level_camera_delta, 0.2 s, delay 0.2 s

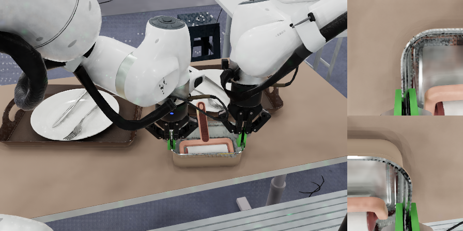R 174 582 655, 0 99 -14, 100 0 3, 8. L -6 583 645, 0 99 14, 100 0 3, 8. Camera 632, 0 61 79, 100 0 0

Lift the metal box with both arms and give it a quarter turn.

R500485500500500500492 L501485500500500500492
